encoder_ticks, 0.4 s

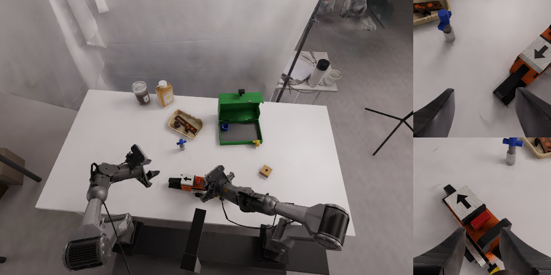R joints 80 75 -31 -59 11 77, 177 -21 158, 47 58 -66, 70 -70 -12, 33. L joints 13 57 -29 -52 56 89, 220 210 170, 46 -53 -71, -76 -65 0, 55. Camera -150 -30 1059, 51 2 -86, 6 -100 1
2956,2897,1690,1377,2171,2926,33,2197,2698,1713,1454,2681,3057,55

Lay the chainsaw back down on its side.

3090,2989,1566,1474,2445,3098,32,2197,2697,1713,1453,2681,3056,55
